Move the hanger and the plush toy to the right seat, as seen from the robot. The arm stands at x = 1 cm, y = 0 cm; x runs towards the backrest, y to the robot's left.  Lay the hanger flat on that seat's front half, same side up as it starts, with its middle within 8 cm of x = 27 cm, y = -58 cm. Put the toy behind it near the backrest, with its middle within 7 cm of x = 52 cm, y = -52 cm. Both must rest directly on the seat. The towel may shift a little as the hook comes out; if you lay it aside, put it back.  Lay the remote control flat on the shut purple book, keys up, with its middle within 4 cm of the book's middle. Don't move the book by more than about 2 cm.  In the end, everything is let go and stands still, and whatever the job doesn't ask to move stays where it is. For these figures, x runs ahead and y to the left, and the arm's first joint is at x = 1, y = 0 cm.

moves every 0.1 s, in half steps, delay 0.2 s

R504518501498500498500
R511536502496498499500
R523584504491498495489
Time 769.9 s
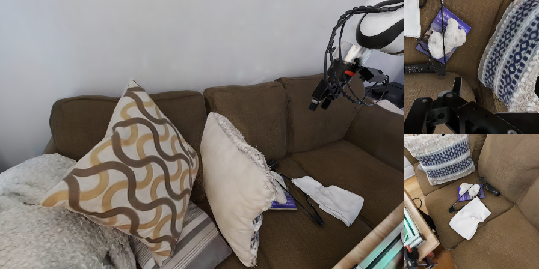C534 R604585420480598496421481442087e669473328

R534624508487496496489
R543656513483494495483
R545674515481494493492
R546680519481494493484
R544680521481494493492
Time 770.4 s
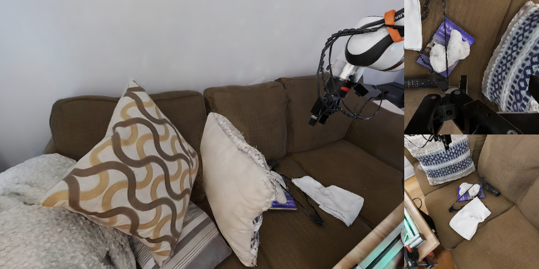C534 R611605419483598488421479442068e662474339

R543678525481492493485
R542678531481492493492
R541680536481492493485
R541682536481494493492
R532686533481494493486
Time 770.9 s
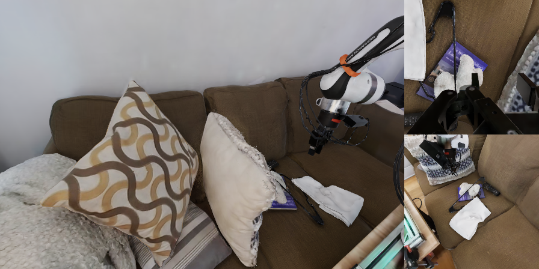C534 R620637419488596474422475443049e647483363

R525688528483494495492
R510684523488496498494
R497680517492496501500
R488656512
R481634509
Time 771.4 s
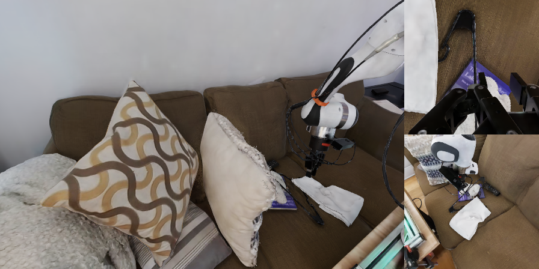C534 R627669419494593464422473443035e636504386

R482596513
R482566515
R485536519
R487516520
R489506518
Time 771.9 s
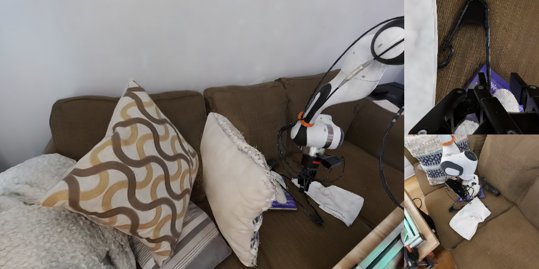C534 R626687418495593463423473443035e632519396

R490502516
R492502512
R491502510
R493502509
R497504507
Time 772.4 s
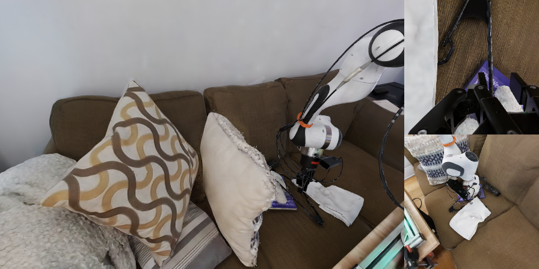C534 R625687420494593463423472443035e632521396

R499504504
hold
hold
hold
hold
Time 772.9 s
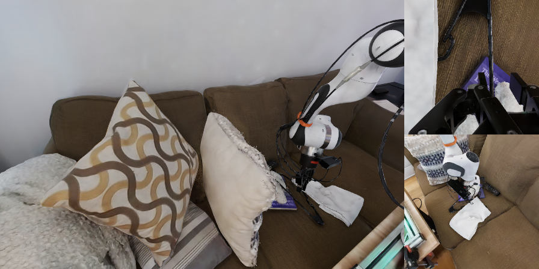C534 R625688421493593464423471443035e633521397

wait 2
R497520492
R494540487504500497500
R488568480
R486588476
R487582482
R490570489
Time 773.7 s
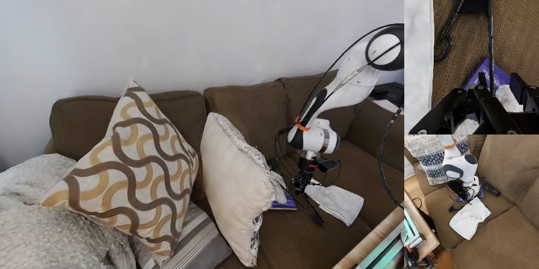C534 R623694418493593465423473443035e632526398

R494544499
R497522507
R497508509
R499502506
R499498504500500502464
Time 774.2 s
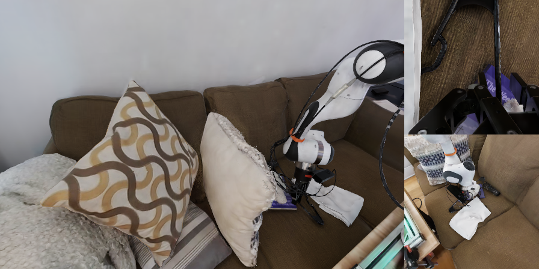C534 R622703416494593465423473442035e630534401

R500498502500500502464
R500498502500500502467
R500498500500500502476
R500498500500500500485
R500498500500500500492
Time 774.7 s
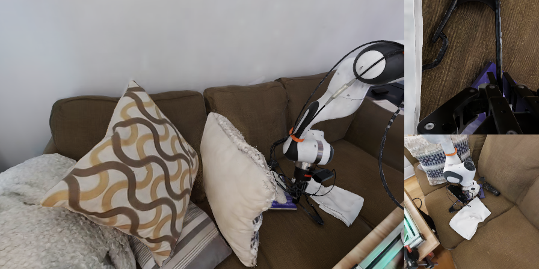C534 R622703417494593465423473442007e631534401

R500498500500500500492
R500498500500500500492
R500488498501500506492
R497480494500502512492
R494468491501502518492
R495456485500500522492
R485444474500500524493
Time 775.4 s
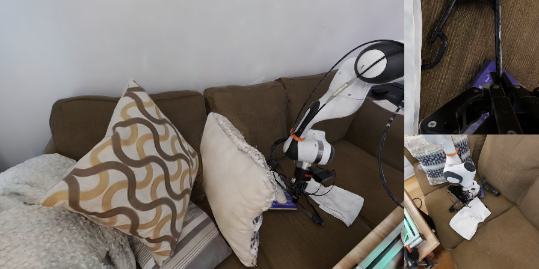C534 R621703417489593466424470443007e635533402

R478436463498498527493
R466432453496498525493
R460430446494496523493
R451428437491494518493
R442426431486492513493
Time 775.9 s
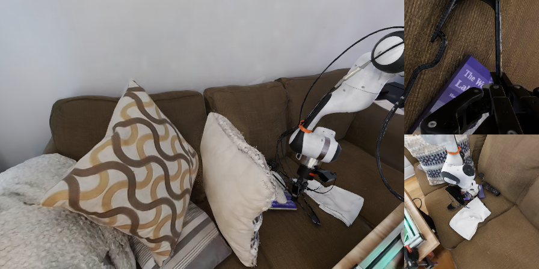C534 R615696413473590465430457443007e645529404

R430418423483492507493
R423412418480492501493
R433402426485496482493
R445392436490500465493
R472396454496504454493
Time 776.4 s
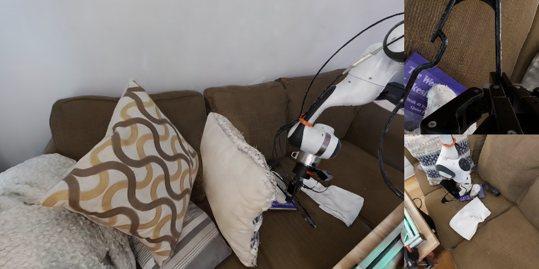C534 R601685403468584457435448445007e643520400

R499404468500508451493
R519422479501508459493
R532440484501508467493
R538460487498506478493
R536474488495504485493
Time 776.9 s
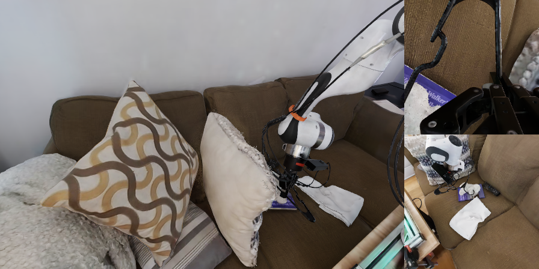C534 R594672399485590459424463447007e630509388

R530482487496502488493
R526486485496500490493
R520484485496500490493
R518484485496500490493
R514484487497500492493
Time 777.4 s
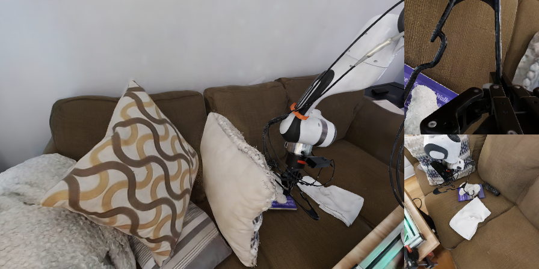C534 R597671399488590459421466449007e629506385

R509486492
R503490495
R502496498
hold
R500504502
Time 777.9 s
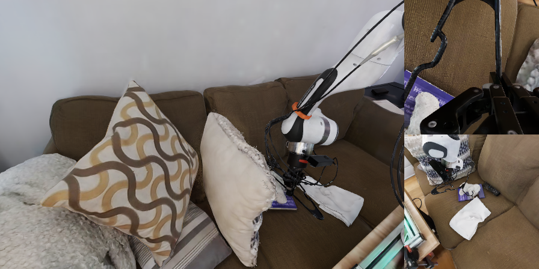C534 R598669398491590457420468449007e629504383

R500504502
R498504502
R498504502
R498504502
R498504502
R498504502
R498504502
R518506513500508500493
R537508524500516498493
R583512549497536494493
R623516568495554493493
R652518582492568491493
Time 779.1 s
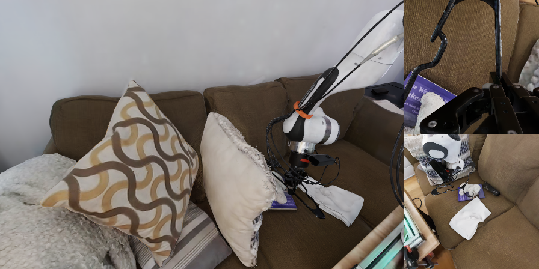C534 R603669401491590458417470453007e632504385

R663518588492574491493
R659520591492576491493
R650520594494576491493
R643524600494576491493
R641526602494576491493
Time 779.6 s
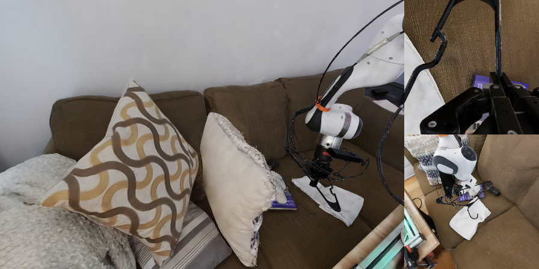C534 R636671416480590461403476494007e645506392

R643530604494576491493
R646532605494576491493
R648534607494576491493
R648536607494576491493
R650536609496574490493
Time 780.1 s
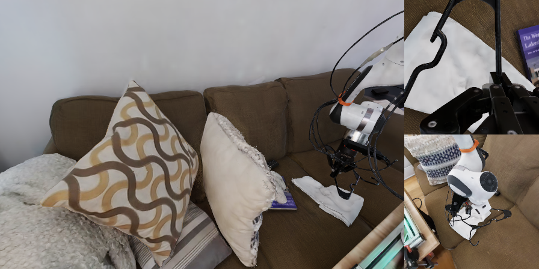C534 R667672433471591470409485539007e658512398

R650538611496574490493
R651542613497574492493
R651544613497574492493
R648558609497568492493
R646570605497562494493
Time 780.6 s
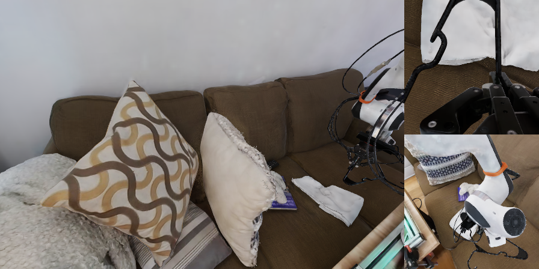C534 R697675451468593482436493576007e671523404

R634596597497552496493
R625618591498542498493
R604638576500526500493
R588652564502516502493
R564640552502508502493
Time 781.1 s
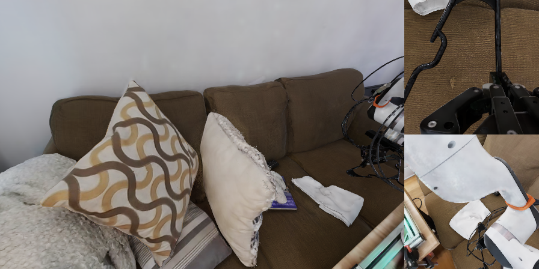C534 R724686464468594489462498593007e685542406

R544620545
R525590538
R512566533
R504542526
R501526520
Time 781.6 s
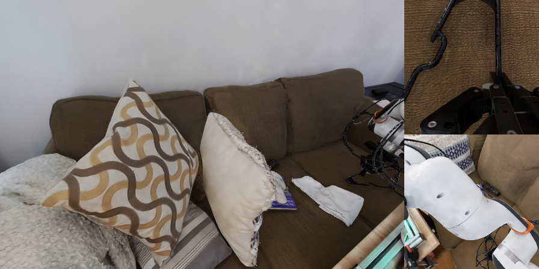C534 R733704468468594490465498594007e693565404

R501518516
R502512512
R503512508
R503512504
R501508504502500502523
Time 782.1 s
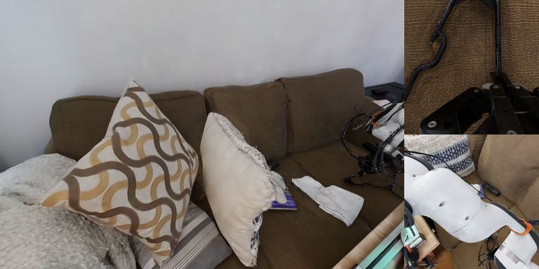C534 R733706471467594490465498594007e694571403

R499504504502500502523
R497498507502500502522
R497494505500500502513
R496494503500500500505
R498496500
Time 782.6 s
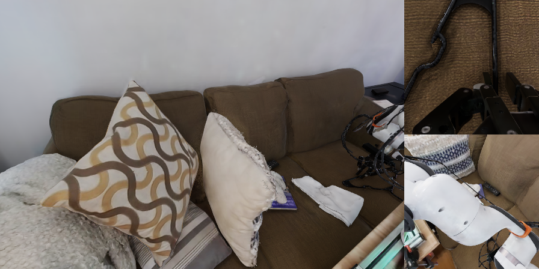C534 R733707471467594491465497594030e696573402

Re508490499
R497498496e508490499
hold
R502494502
R502492502
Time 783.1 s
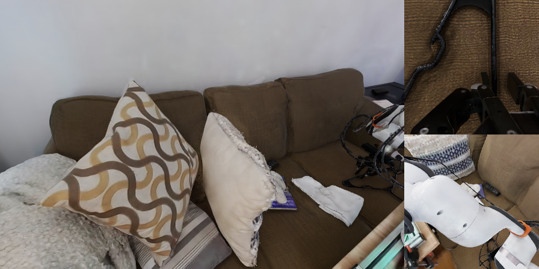C534 R733708471467594490465497594029e696573402

R500494500
R497496496
R497498492
R497500492
R499500492
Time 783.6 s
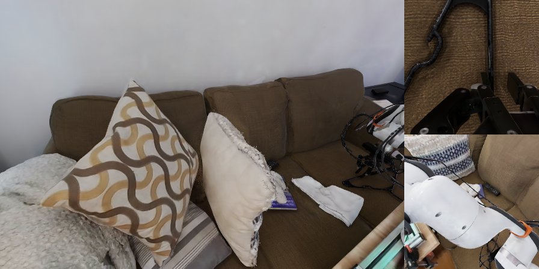C534 R733707472467594491465496594029e697573402

R499500496
hold
hold
hold
hold
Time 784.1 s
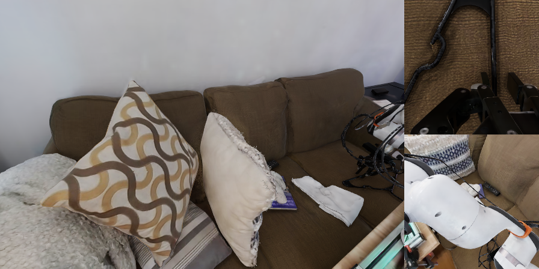C534 R733707471467594491466497594029e697571402

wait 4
R508482501
R517462503
R529414505
R537374506
R501368494502492502500
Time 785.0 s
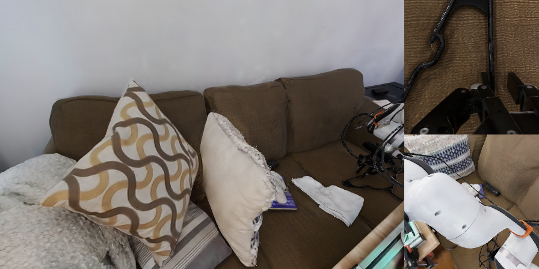C534 R735704472468594492466497594029e696567403

R458378481502486502500
R390418460504478499510
R341456446505472495510
R309480435509468492514
R298488431511468494507
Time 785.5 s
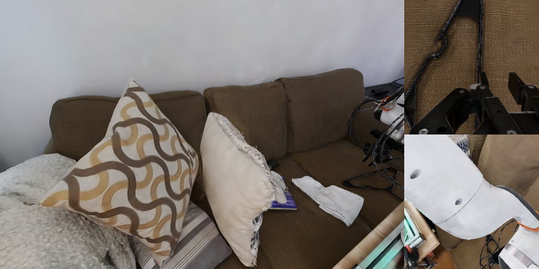C534 R730685473471595492457494590039e690548406

R303484428513470494511
R316478430513470494506
R327472434515472493510
R332472439515472493506e433418475
R335472445515472493511e435430474
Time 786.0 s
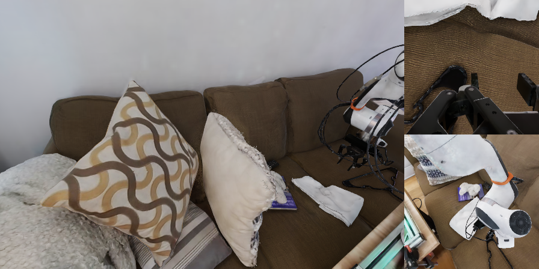C534 R691687463478597492437492577054e669531407

R337476448515472493507
R339478450515472493511
R340480454515472493506
R338484456515472493511
R339486460515472493506
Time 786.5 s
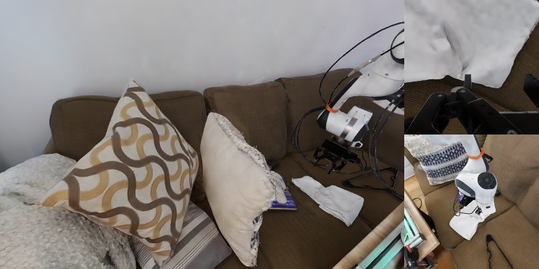C534 R656685452484599497421490561071e654521403

R339488462515474491510
R342490464515474491505
R348500467513478492509
R353510470511484494505
R381530478508494497500
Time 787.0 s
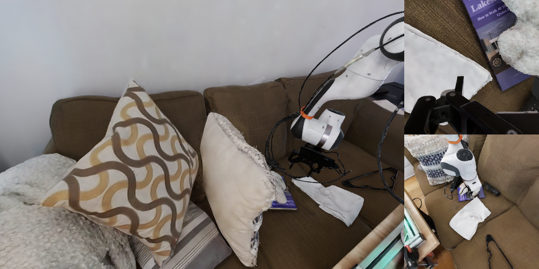C534 R622683442489599502409490540084e637520398

R406548485
R443554499502508500500
R466554514502510500500
R486544527502512500500
R495532533502512502500
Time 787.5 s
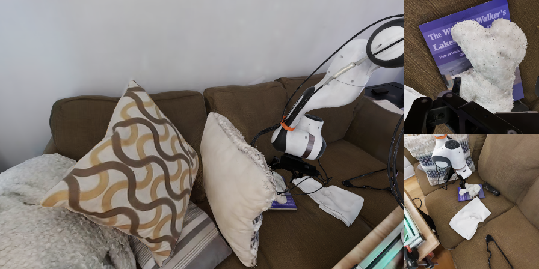C534 R602686434491600503406491532088e624522392

R500524535504512501500
R501518532504512501500
R501518528502512502500
R500518526502512502500
R500518524502508502500
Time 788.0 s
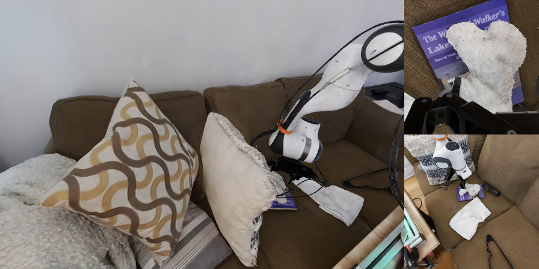C534 R602688435491600504406490533088e622525393

R499514518
R500510512
R501502506
hold
R500494498
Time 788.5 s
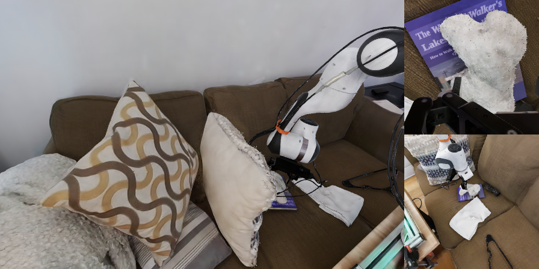C534 R602691438491599506408490537088e622528394

R499494496
R499494496
R499494496
R499494496
R499494496
R499494496
R499494496
R499510494
R499526492
R497554494500498498500
R497582496e489578518
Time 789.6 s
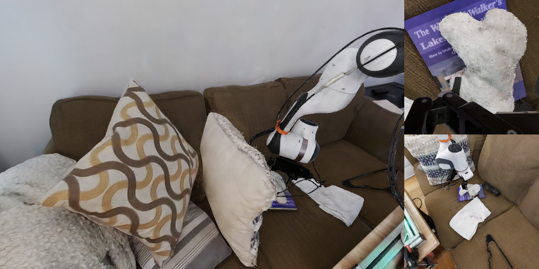C534 R601691438491599506408489536088e622529394

R497596505
R494600511
R492584513
R492566515
R492546515
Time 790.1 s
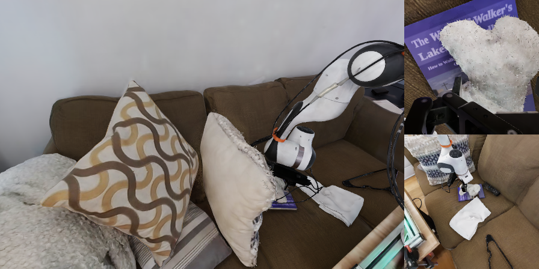C534 R601702436492600505407491536088e621537396

R496532513
R496524511
R497520509
R499520508
R499520506
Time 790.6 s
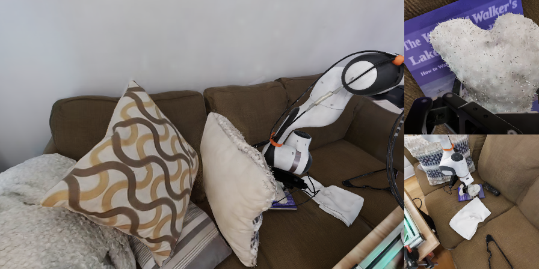C534 R601705437492600505407491536088e620542397

R499518506500500500460
R501512504500500500460
R501506504500500500460
R504504501500500500460
R504504499500500500460
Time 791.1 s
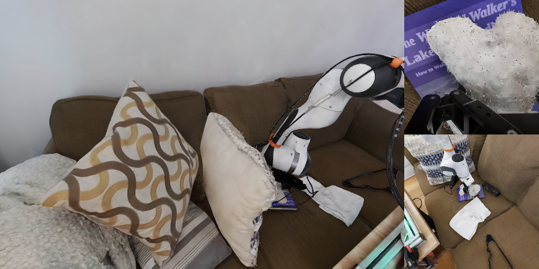C534 R600707438491599506407490536077e620543397

R504504499500500500460
R506488501
R506472501
R511434502
R513398504
R514378500
R511366492
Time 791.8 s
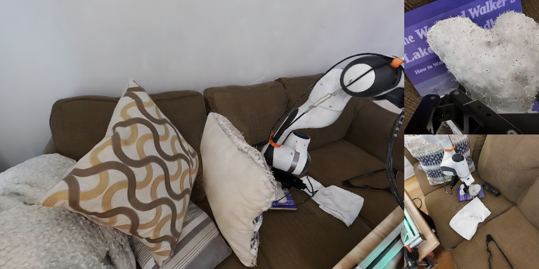C534 R601705440492599507407490536077e621541396

R509384478
R507404470494500499490
R506432464494502499490
R504450465494502499490
R505462467494502499490
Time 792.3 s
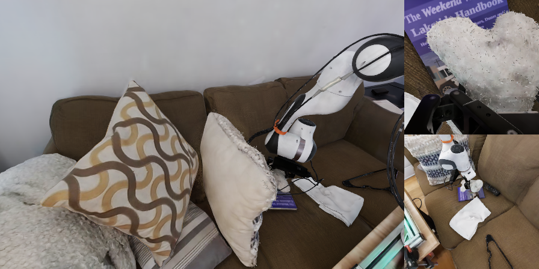C534 R602691443491599508407489535077e621530394

R503466471494502499490
R502468475494502499490
R500466478494502499490
R499466482
R496470487
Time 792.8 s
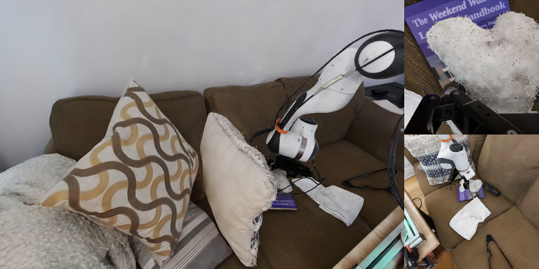C534 R603690441492599506407490535077e621527393

R497480492
R499492496
hold
R505508503
R501508506
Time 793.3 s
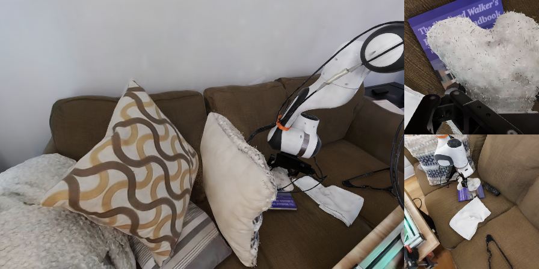C534 R602685439492600505407491536077e620523390

R499508506
R497508505
R497508505
R497508505
R497508505
R497508505
R497506507
R497504507
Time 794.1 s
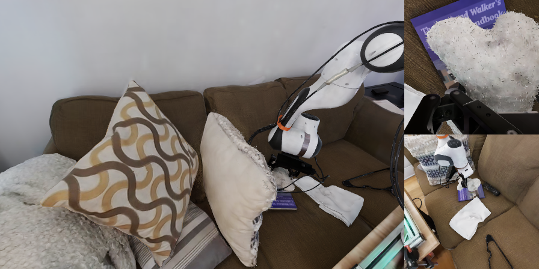C534 R603686438492600505407491536077e620523390

R497502505
hold
hold
hold
hold
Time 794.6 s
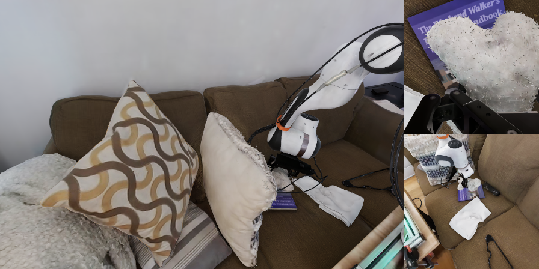C534 R602686439492600505407491536077e620524391

hold
R520500511502504500490
R540498522504510499490
R588498550508520497490
R628496572509530494490
R659496587509536494490
R672496595511538494490
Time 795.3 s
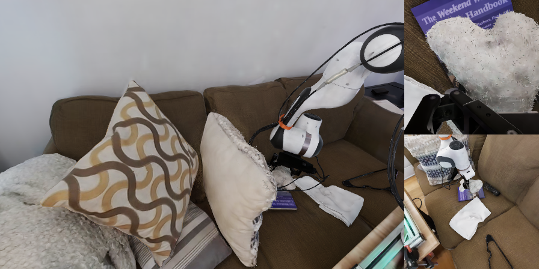C534 R611686445493599508410491543077e625524394

R673496599511538494490
R669498599513538492490
R663498598513538492490
R658500597511538492490
R654502598511540494490
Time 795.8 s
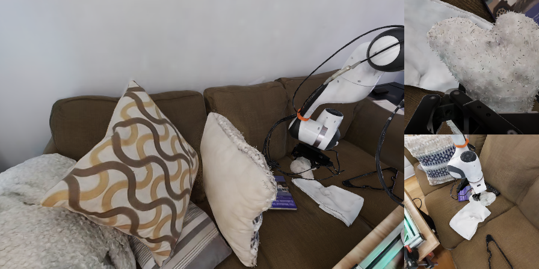C534 R645685463501599516423490564077e638527401

R655502600511542494490
R653506602511542494490
R653510602511542494490
R643528602510538496490
R633544601510534496490
